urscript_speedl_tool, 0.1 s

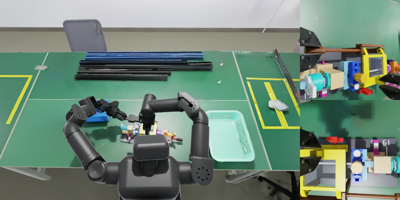R -22 1230 513, 0 100 -3, 17 3 98, 18. L -202 1262 639, 68 72 -11, -17 1 -99, 16. Camera 1384, 0 84 54, 100 1 0

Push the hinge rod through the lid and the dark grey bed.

speedl(in_tool([0.000, 0.000, 0.000, 0.00, 0.00, 0.00]), a=5) # right
rq_move(255) # right
speedl(in_tool([0.009, -0.001, 0.011, 0.00, 0.00, 0.00]), a=5) # left
rq_move(255) # left
